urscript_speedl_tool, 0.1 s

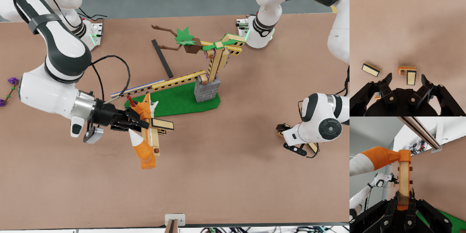R -122 674 209, 79 60 -14, -61 78 -14, 31. L 538 999 268, 12 97 21, -89 1 47, 90. Camera 1046, -2 94 34, 100 2 0

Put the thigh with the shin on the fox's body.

speedl(in_tool([0.000, 0.000, 0.000, 0.00, 0.00, 0.00]), a=5) # right
rq_move(254) # right
speedl(in_tool([0.000, 0.000, 0.000, -0.02, 0.03, 0.02]), a=5) # left
rq_move(2) # left
